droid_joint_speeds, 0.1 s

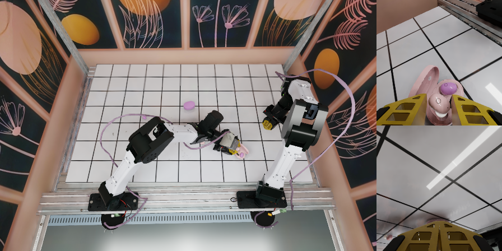R joints -18 117 91 -84 -12 30, 302 -365 83, -26 30 -92, -77 -64 1, 0. L joints -56 134 85 12 49 46, 213 -220 53, -33 -85 -40, -86 45 -24, 19. Camera -164 1 953, 48 -1 -88, -2 -100 0

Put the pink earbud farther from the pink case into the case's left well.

[0.00, 0.00, 0.00, 0.00, 0.00, 0.00, 1.00, 0.00, 0.04, 0.00, 0.03, 0.00, 0.00, 0.83]
